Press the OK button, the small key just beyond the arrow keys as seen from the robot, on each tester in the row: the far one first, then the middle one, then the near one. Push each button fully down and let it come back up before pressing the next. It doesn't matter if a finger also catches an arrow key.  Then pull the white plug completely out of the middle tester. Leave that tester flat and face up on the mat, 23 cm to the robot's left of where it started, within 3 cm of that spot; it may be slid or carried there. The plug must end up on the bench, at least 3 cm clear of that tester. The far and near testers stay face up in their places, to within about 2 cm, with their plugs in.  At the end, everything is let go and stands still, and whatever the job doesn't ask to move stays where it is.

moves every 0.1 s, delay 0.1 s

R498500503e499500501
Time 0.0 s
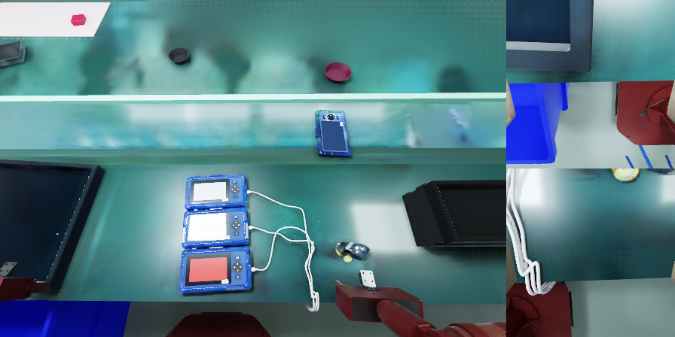C564 R562667247498597525600502497074e579653190 L353666244499600499600501498074e335647202

R495502511501500502500e495500504
R489503524503499504500e490501507
R483504536504498506500e484501511
R478505545505497507500e479500515
R472506552507496507500e475500517
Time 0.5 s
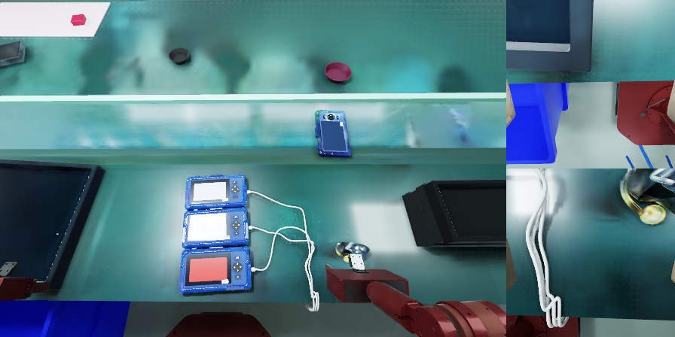C564 R553668265488594533599512503074e572653195 L353666244499600499600501498074e335647202

R467508558508495507500e472499518
R462509561508495506500e469497520
R457509562508494505500e466494522
R452510562509493504500e465492521
R449511559509493503500e464491520
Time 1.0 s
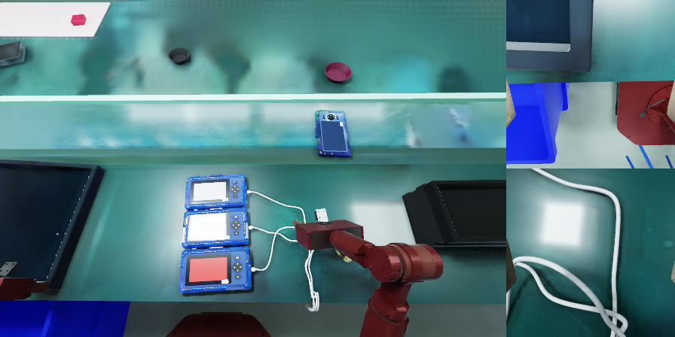C564 R534672295476586545597519516074e557651204 L353666244499600499600501498074e335647202

R445511553509493501500e464489518
R442510548509492499500e464488517
R441509542509491498500e465486515
R442507535509491497500e467486513
R444507527509491497500e470486510
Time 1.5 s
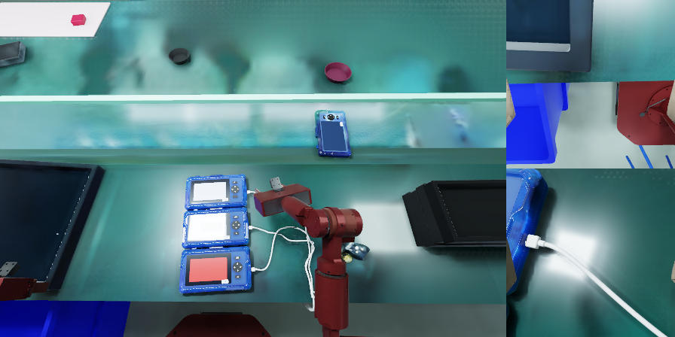C564 R501677321469576557593511536074e538645212 L353666244499600499600501498074e335647202

R448505521508492496500e474487508
R455504515506493496500e478488507
R462502510505493497500e482489505
R473503506504495498500e487493503
R485503503502498499500e493496501
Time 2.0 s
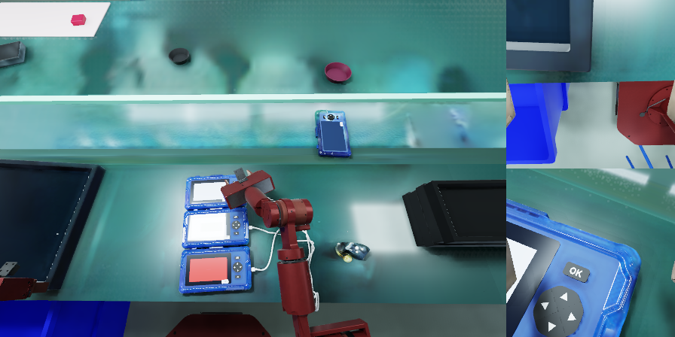C564 R482678328467571562588501547074e529640215 L353666244499600499600501498074e335647202

R495502500e497498501
R499502499
R501502499
R501502499
R501502499
R501503499
R501502499
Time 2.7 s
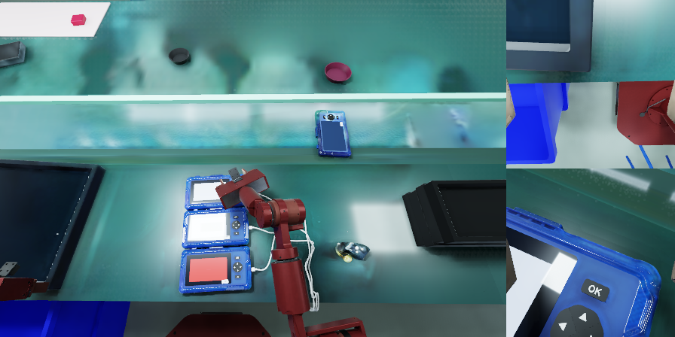C564 R480678328467571562588500547074e527639215 L353666244499600499600501498074e335647202

hold
hold
R500501500500500500460
R500502500500500500460
R500502500500500500460
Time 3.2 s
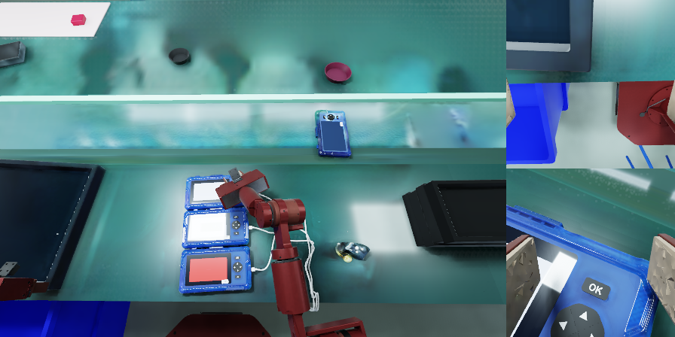C564 R480679328467571562588500547030e527639215 L353666244499600499600501498074e335647202

R500503500500500500462
R501503500500500500480
R501502500
R501502500
R500503500
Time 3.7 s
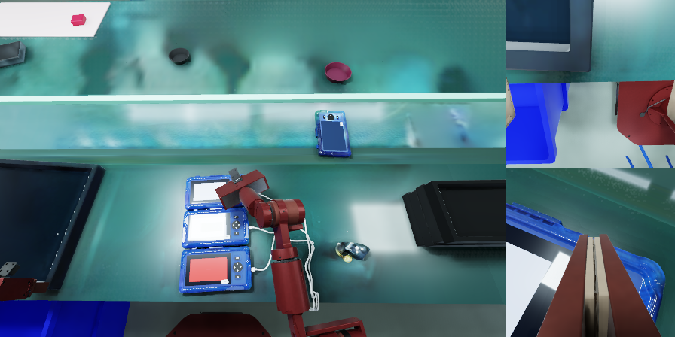C564 R480680328467571562588500547000e527639215 L353666244499600499600501498074e335647202

R500503499
R501503499
R501503500
R500503500
R500502500
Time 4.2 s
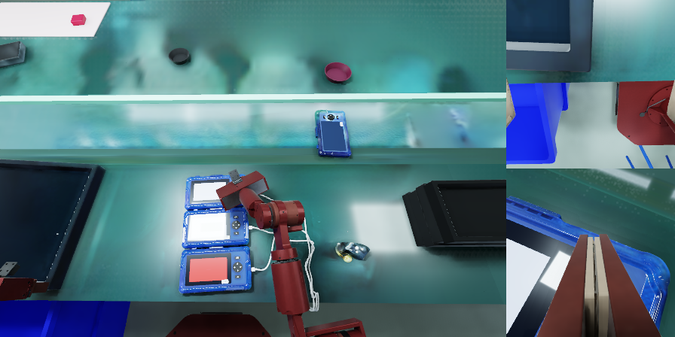C564 R480681327467571562588500547000e527640215 L353666244499600499600501498074e335647202

R500502500
R500503500
R501503500
R500503499
R500502499
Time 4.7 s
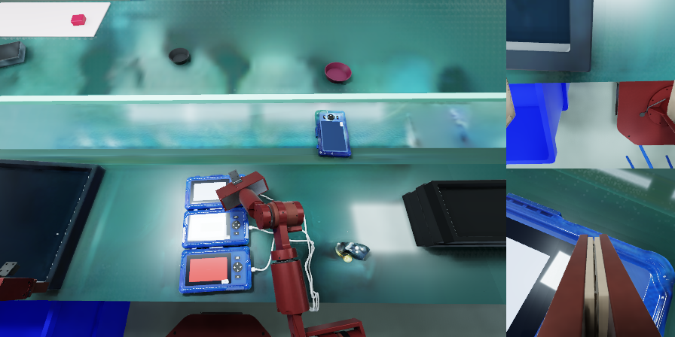C564 R480682327467571562588500547000e527640215 L353666244499600499600501498074e335647202

R500502500
R500503500
R500503500
R500502500
R500503500
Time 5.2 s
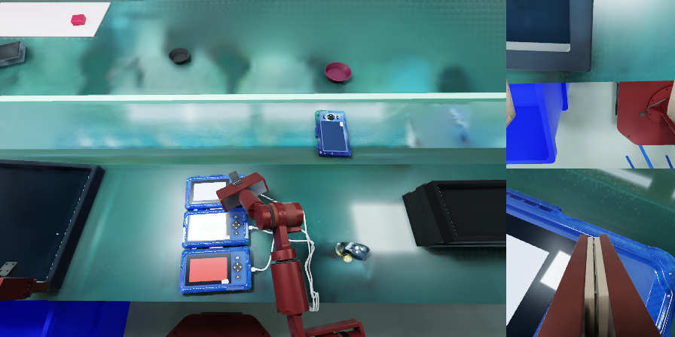C564 R480683327467571562588500547000e527640215 L353666244499600499600501498074e335647202

R500503500
R500503500
R501503500
R500500500
R500500500
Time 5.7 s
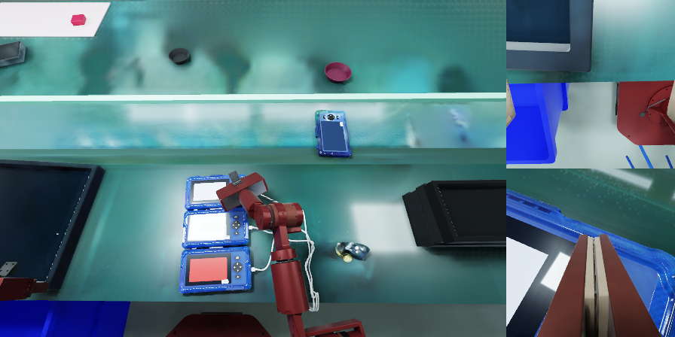C564 R480684328466571562588501547000e527640214 L353666244499600499600501498074e335647202

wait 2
R500487496
R500473492
R500482494
R500495498
hold
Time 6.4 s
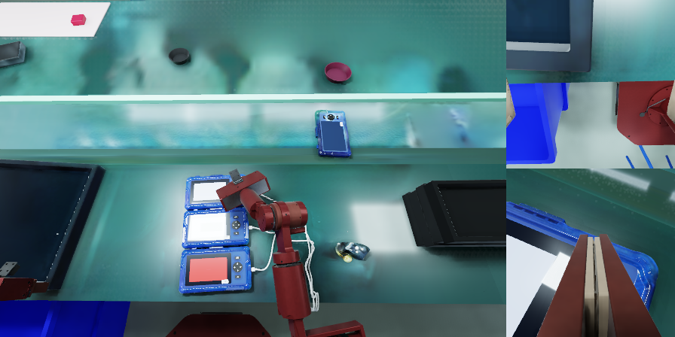C564 R481677326467571562588500547000e527641213 L353666244499600499600501498074e335647202

hold
hold
R501502495499498499500e502502498
R503506480497493498500e505508493
R504509461495486496500e509514486
R504511448493481495500e511517482
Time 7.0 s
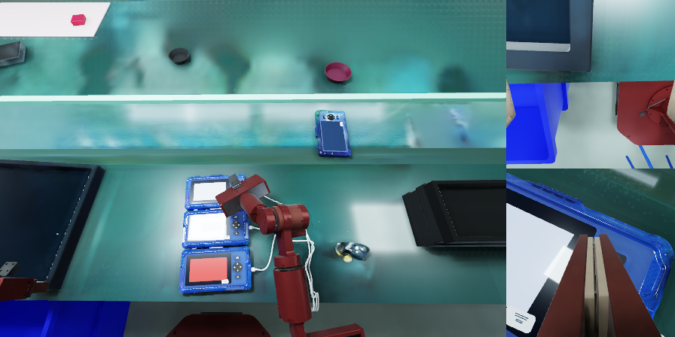C564 R481679317463575555582499557000e529643211 L353666244499600499600501498074e335647202

R503509443494479496500e512516481
R503506448495481497500e511514482
R503504465497488498500e507509489
R501501487499495499500e503503495
R500501497
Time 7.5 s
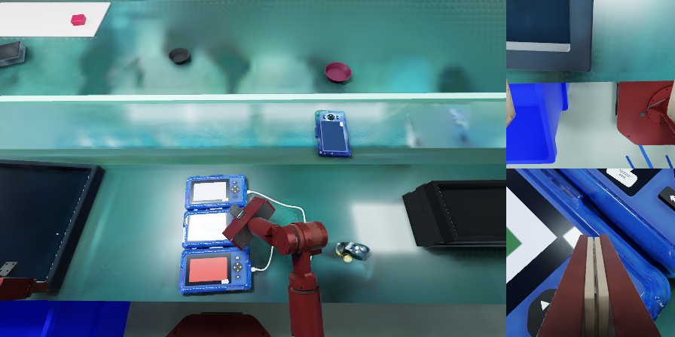C564 R482682296455580538564500577000e533649204 L353666244499600499600501498074e335647202

hold
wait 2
R500501501
hold
R500502500
R500503501
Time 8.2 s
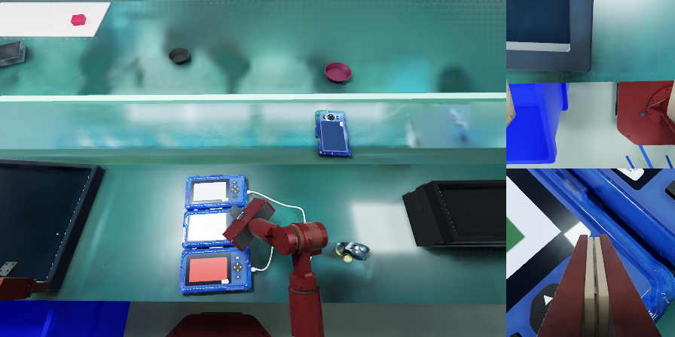C564 R482682296454581538564500577000e533649204 L353666244499600499600501498074e335647202

R500502501
R500502501
R500503501
R500503500
R500503500
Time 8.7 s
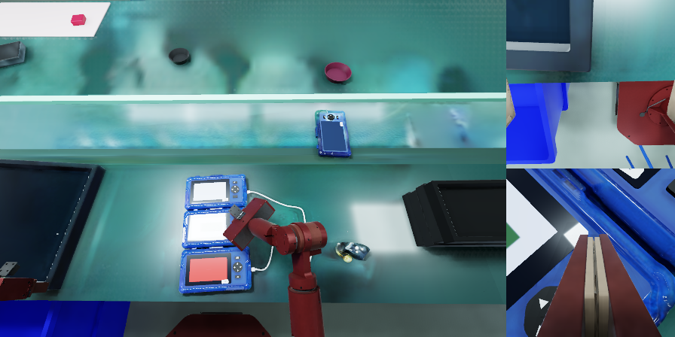C564 R482683296454581538564500577000e533649204 L353666244499600499600501498074e335647202

R500503500
R500502501
R500502501
R500503500
R500503500
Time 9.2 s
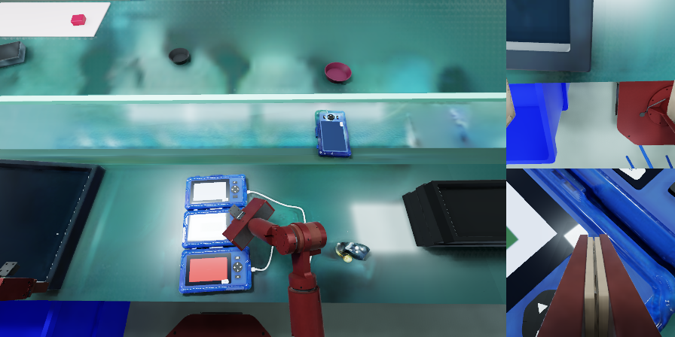C564 R482684297454580538564500577000e533649204 L353666244499600499600501498074e335647202

R500500500
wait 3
R501486496
R501472492
R500482495
R500496499
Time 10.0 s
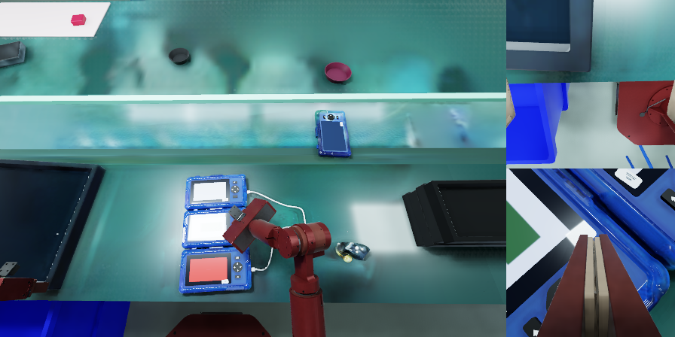C564 R483677295454580538564499577000e533650203 L353666244499600499600501498074e335647202

hold
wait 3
R500502493499497499500e502502498
R500505471498489496500e507506492
R502509448497481493500e512511485
R504512435496477492500e514513482
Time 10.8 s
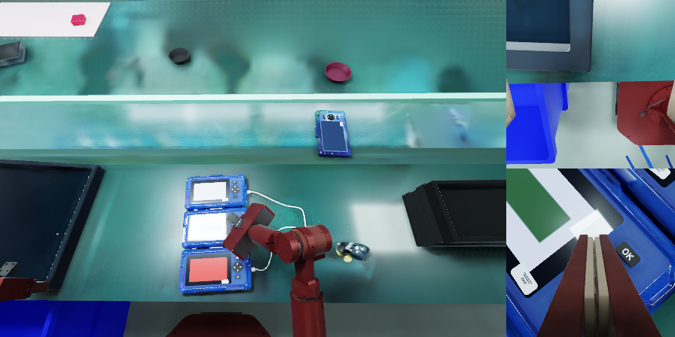C564 R483679283454584529551498586000e535651202 L353666244499600499600501498074e335647202

R504511437495478493500e514511483
R504507456496485496500e509507488
R502503483499494499500e504503494
R500501496
hold
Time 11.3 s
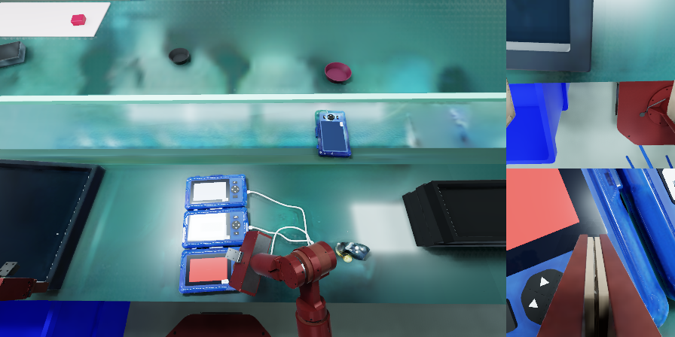C564 R484683264455588515531500595000e539655196 L353666244499600499600501498074e335647202

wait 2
R500501501
R500502501
R501502501
R501502501
R500502501
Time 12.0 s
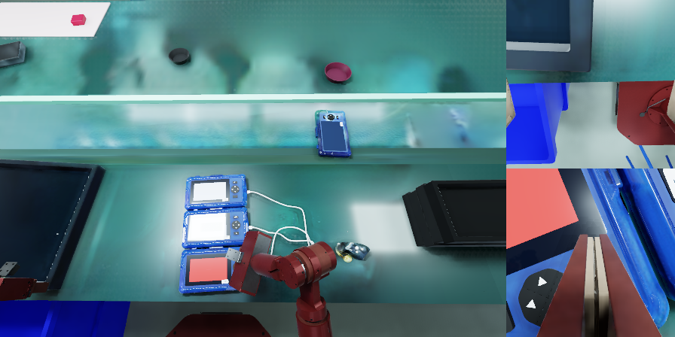C564 R484683265455588515530500595000e539655196 L353666244499600499600501498074e335647202

R500502501
R500503500
R500503500
R500503500
R500502500
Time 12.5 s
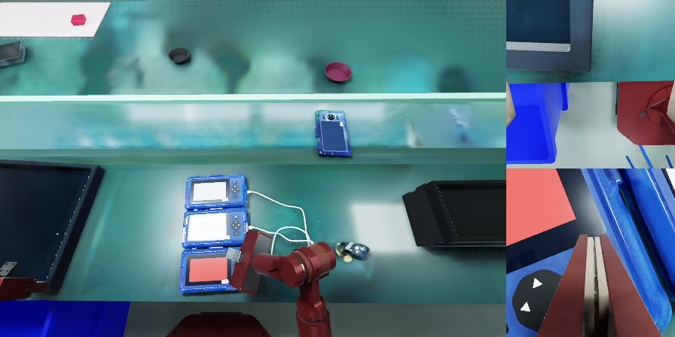C564 R484684265454588515530500595000e539655196 L353666244499600499600501498074e335647202

R500500500
hold
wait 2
R501494502
R502487504
R502484505500500500535
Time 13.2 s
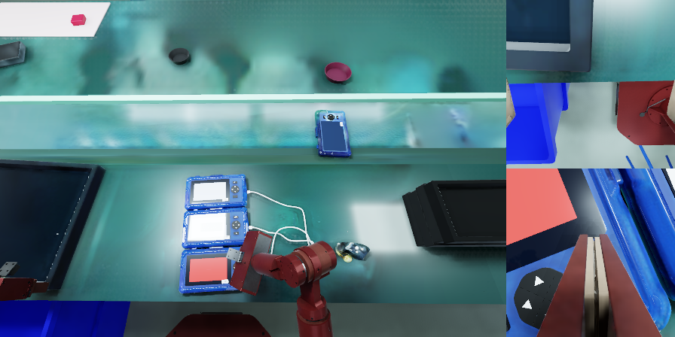C564 R485682265455588514530500595010e540654197 L353666244499600499600501498074e335647202

R502483505500500500535
R501490503500500500516
R501497501
hold
hold
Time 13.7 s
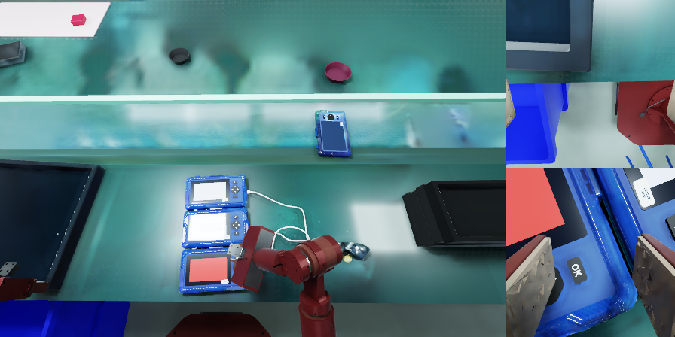C564 R486678267455588515530499595036e539652202 L353666244499600499600501498074e335647202

R502502504500500499500e499499502
R509505516501498497500e496494509
R517508528501495494500e493488518
R521509535501492491500e490482526
R522510535500489490500e488478529
R520509530498487491500e488475530
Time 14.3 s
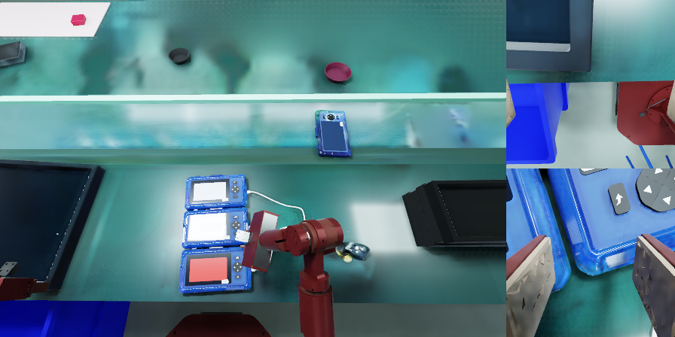C564 R495683280465593511518495598036e536646209 L353666244499600499600501498074e335647202

R516508522497485492500e488474528
R510506515497485494500e489476523
R506504509497487495500e492480518
R503501504498492497500e495488511
R501500502499497499500e498495504
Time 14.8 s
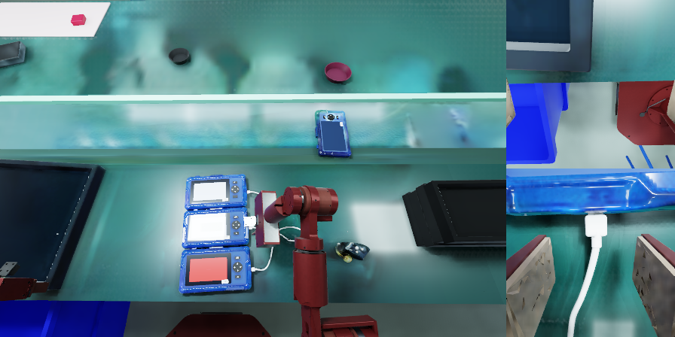C564 R500686287474597499494499600036e531636220 L353666244499600499600501498074e335647202

hold
hold
hold
hold
L504501502500502499500e501500502
L517503510500508498500e505498506
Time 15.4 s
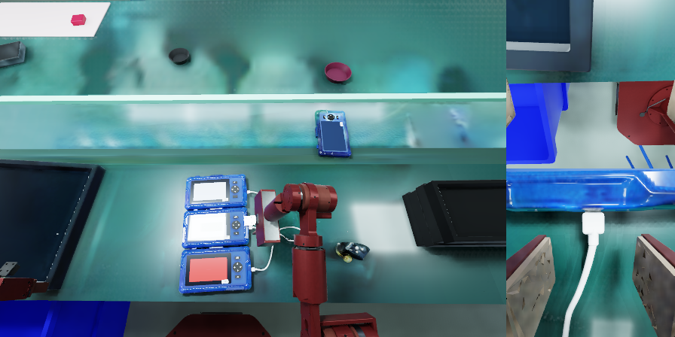C564 R500686287474597498493500600036e531635221 L353666244499600499600501497074e337647204

L534506519500516496500e510495513
L551508525499523493500e515493519
L565510528499528491500e520490523
L576511528500531490500e524487526
L584511526501533489500e527483528
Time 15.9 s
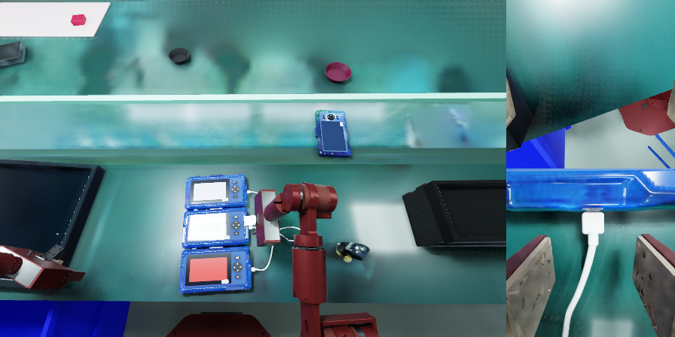C564 R500686287474597498493500600036e531635221 L386672259513599495585486449074e346641214

L588511523501534489500e530480530
L588512520502533490500e532476530
L584512518504531490500e533474528
L578512518505528490500e534472525
L570510519506524492500e534471523
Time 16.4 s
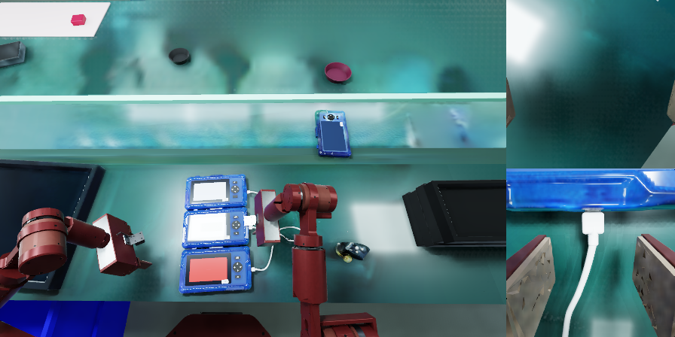C564 R500686287474597498493500600036e531635221 L427678268526596489543478412074e360631226

L560509522508521493500e533470519
L550507526510518494500e530472515
L540505528511514496500e528474512
L532502528511511497500e524477509
L523499526510508498500e519481506
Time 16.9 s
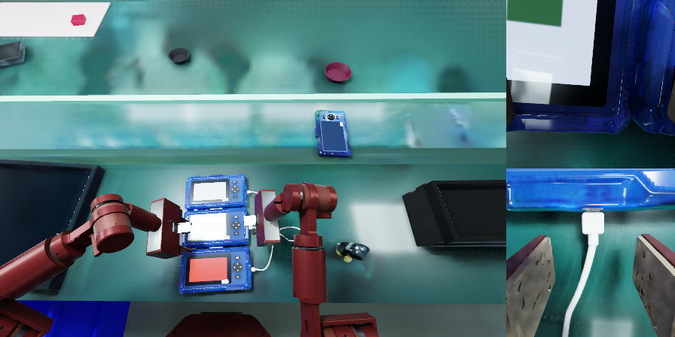C564 R500686287474597498493500600036e531635221 L453682283533594498511494401074e375617234

L515498521508506498500e514486504
L509498513505504499500e508492502
L503499505e503497501
hold
hold
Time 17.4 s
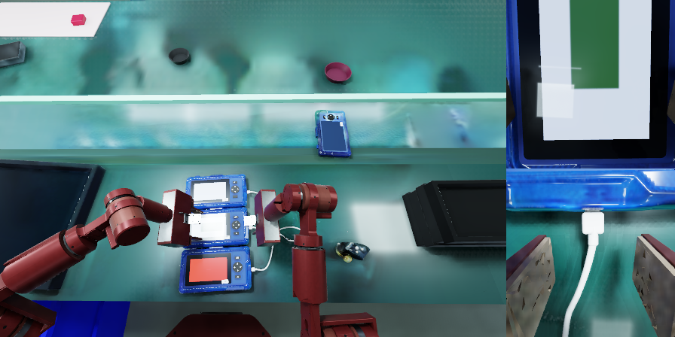C564 R500686287474597498493500600036e531635221 L456682287534594502506500400074e380613236

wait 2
R499500499 L500501499
R499501500
R499502500 L500501500
R499502500 L500501500
R498502500 L500502499
R498503500
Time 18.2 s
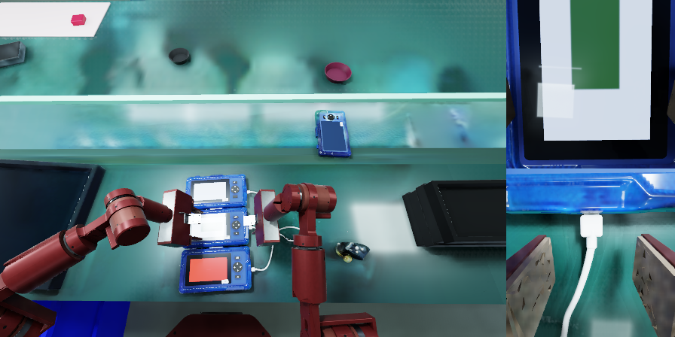C564 R500687288474597498493500600036e531635221 L456682287534594502506500400074e380613236

R499503500 Le496494504
R499502500 L500502499e496493504
R498502500
R498502500
L500502499
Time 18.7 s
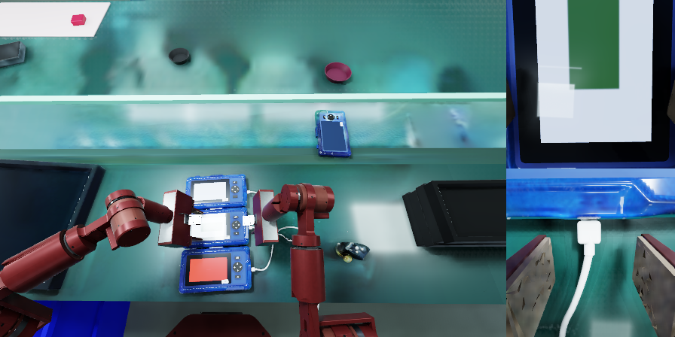C564 R499687288474597499493500600036e530635221 L456683287534594502506500400074e379612236

R500502499 L500502499
R499503499 L500502500
R499503500 L500502500
R499502500 L500502500
R500502500 L500502500e498494503
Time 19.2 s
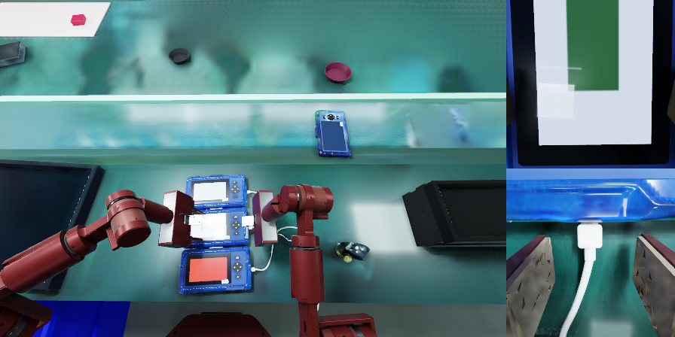C564 R499688288474597499493500600036e530635221 L456683287534594502506501400074e379611236

R500503500 L500502500e497494503
R499503500 L500501501
R499502500 L500502500
R499502500 L500502499
R499503500 L500502499
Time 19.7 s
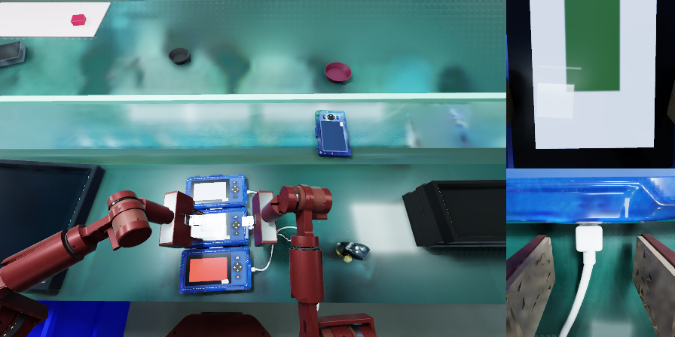C564 R499690288474597499493500600036e530635220 L456684287534594502506500400074e379610237

R500503500
L500502500
L500502500
L501502499e499495503
L500503500e498494503
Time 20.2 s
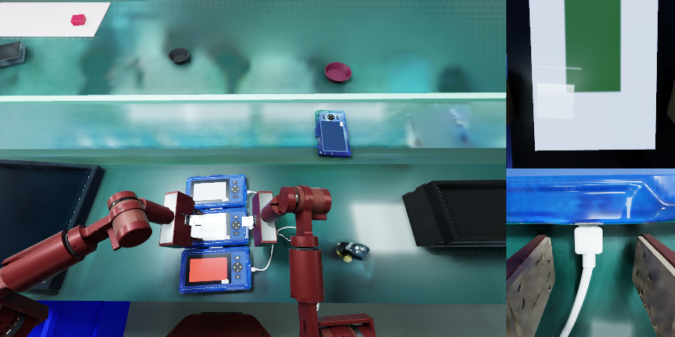C564 R498690288474597499493500600036e530635220 L456685287534594502506500400074e379610237

L500500500
L500500500
L499500500
L499499500
hold
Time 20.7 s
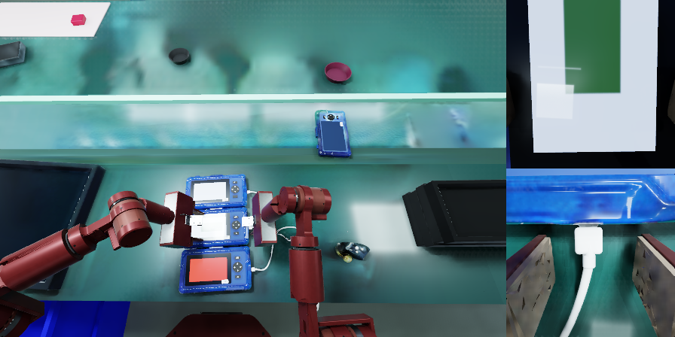C564 R498690288474597499493500600036e530635220 L456685287534594502506500400074e378609238

hold
hold
R500500500500500500465 L500501500
R500500500500500500465 L500502500
R500500500500500500489 L500503500
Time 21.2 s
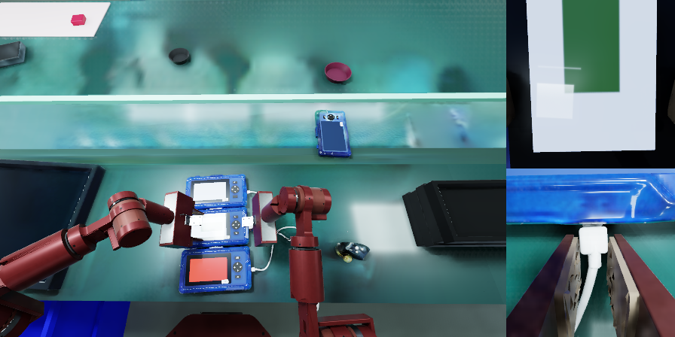C564 R498690288474597499493500600010e530636220 L456685287534594502506500400074e378609238

R500500500500500500492
R500500500500500500492
R500500500500500500492
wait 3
R502500500
R504500500
R505500500
R504500501
R504500500
R504500500
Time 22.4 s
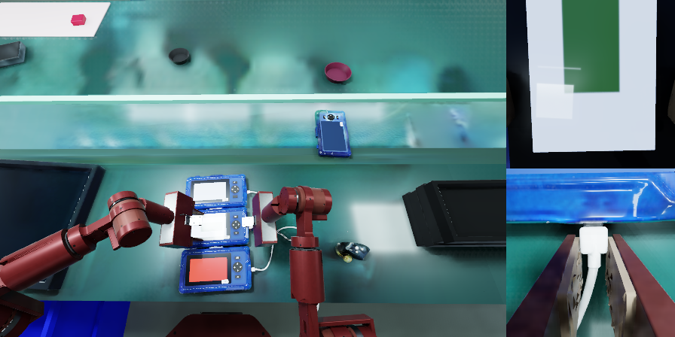C564 R499690288474596499493499600010e531636220 L456685287534594502506500400074e378609238

R504500500
R504500500
R503500500
R502500500
R502500500
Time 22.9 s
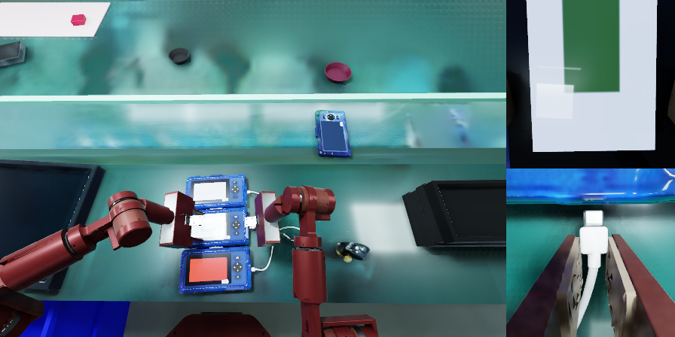C564 R501690288474597499493500600010e532636220 L456685287534594502506500400074e378609238

R502501500
R502501500
R502501500
R503502500
R503502500
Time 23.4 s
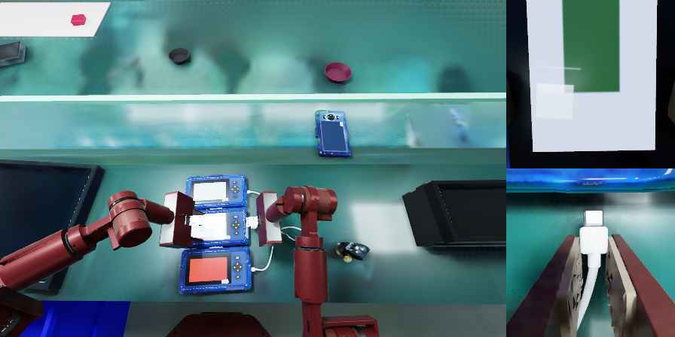C564 R502691288474597498493500600010e532636220 L456685287534594502506500400074e378609238

R502501500
R502501500
R502501500
R501501500500500500527
R500500500500500500527
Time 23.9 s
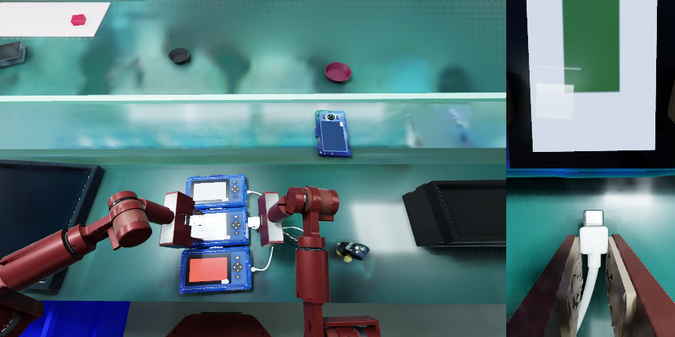C564 R503691288475597498493500600025e533636220 L456685287534594502506500400074e378609238

R501500500500500500511
hold
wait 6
L496485500
L492470500
L478461498
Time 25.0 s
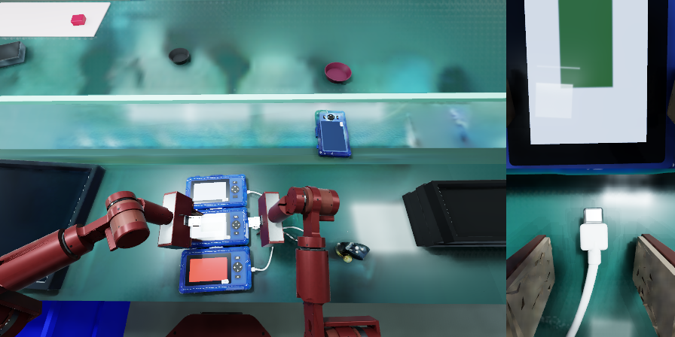C564 R503691288475597498493500600036e533637220 L455680286534594502506500400074e373607239

L466457495
L460456494
L460457493
L460458492
L460458492
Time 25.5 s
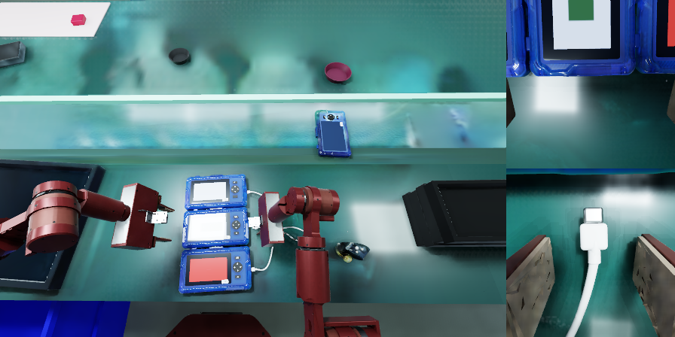C564 R503692288475597498493500600036e533637220 L433655282534594502506500400074e353600242

L477476496
L493494500
hold
hold
R494500503501500497500
R489500506502500494500
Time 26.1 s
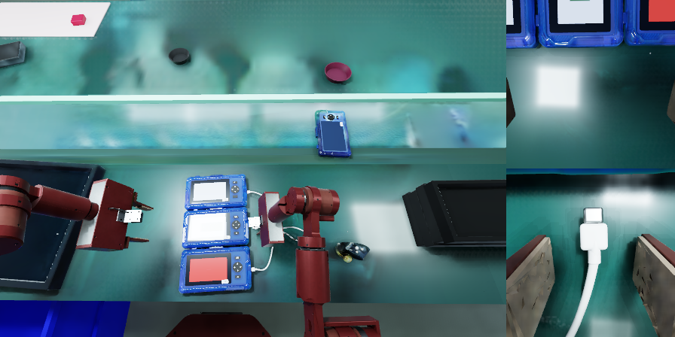C564 R504692288476597499494500600036e532636220 L429650281534594503506501400074e346597242

R494500505502500495500
R492500501502500495500
R489500499502500493500
R487500499502500494500
R487500500502500495500
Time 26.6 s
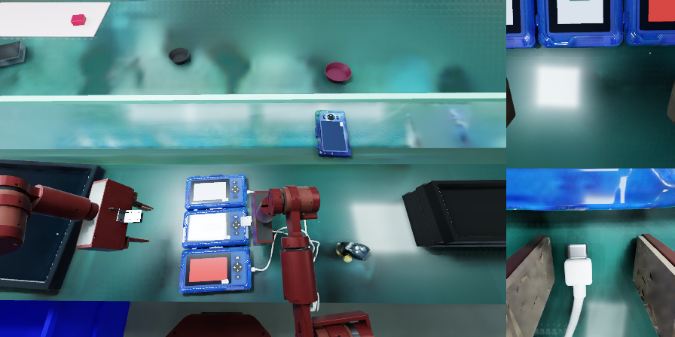C564 R498692289486599502493497600036e528635220 L429650281534594503506501400074e346597242

R486500499502500498500
R486499499
R487499499501500501500
R487500499501500502500
R486500499
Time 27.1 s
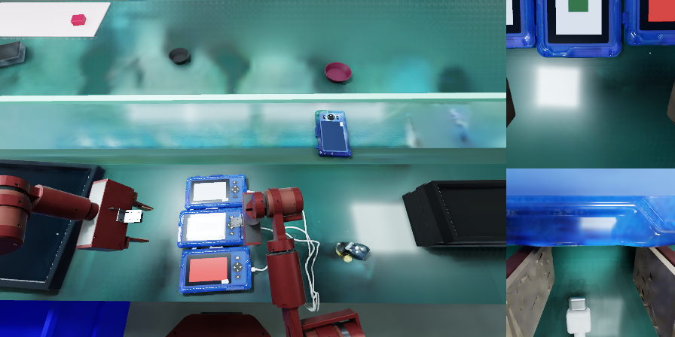C564 R492692289488599505493494600036e523634219 L429650281534594503506501400074e346597242

R486499499501500501500
R486499499502500502500
R487500499
R487500499501500501495
R486499499501500501495
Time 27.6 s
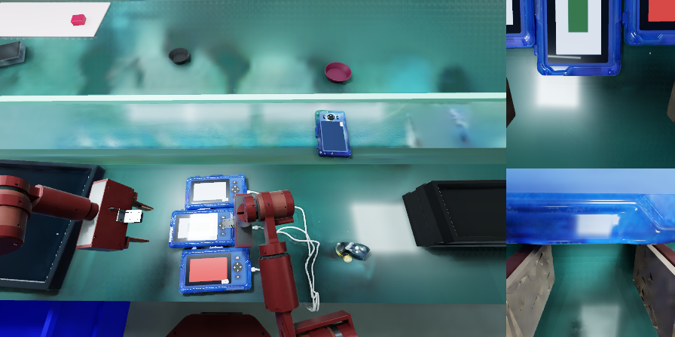C564 R485691289486599507493492599034e521634218 L429650281534594503506501400074e346597242

R486499499501500502500
R486499499502499502500e500501499
R486500499e500501500
R487500499501500501500
R486499499501500502500
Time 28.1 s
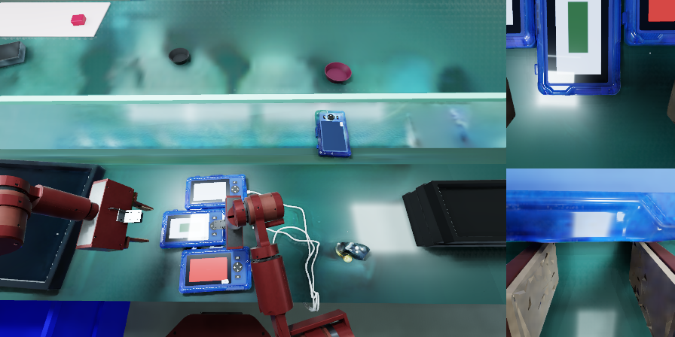C564 R478691288483598510493489599033e519634217 L429650281534594503506501400074e346597242

R486499499501500502500
R487499499501500502500
R487499499501500503500
R486499499501500503500
R486499499501499502500
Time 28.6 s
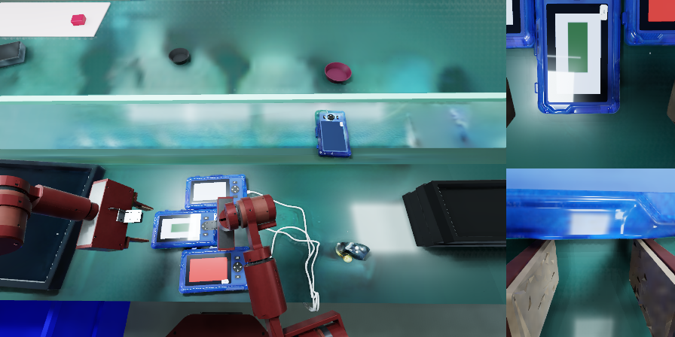C564 R472691288479597512493487599033e517633216 L429650281534594502506501400074e346597242

R486499499501499502500
R486499499501500503500
R486499499501500503500e501502500
R487499499501500502500e502501501
R487499499502499502500
